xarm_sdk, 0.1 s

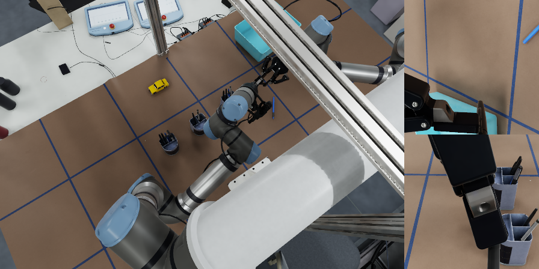R 379 -210 349, 1 71 -70, 100 -2 0, 32. L 378 -153 383, 33 -67 -66, 1 70 -71, 7. Camera 61 329 1361, 25 -17 -95, -56 -83 0
right.set_servo_cartesian([379.1, -210.0, 349.0, -179.8, -45.2, 88.9])
right.set_gripper_position(306)
left.set_servo_cartesian([378.2, -153.1, 383.3, -133.0, 13.6, -166.5])
left.set_gripper_position(71)

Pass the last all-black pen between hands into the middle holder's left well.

right.set_servo_cartesian([379.7, -229.1, 366.2, -179.7, -45.1, 88.8])
right.set_gripper_position(307)
left.set_servo_cartesian([378.2, -134.6, 399.6, -133.1, 13.6, -166.5])
left.set_gripper_position(0)
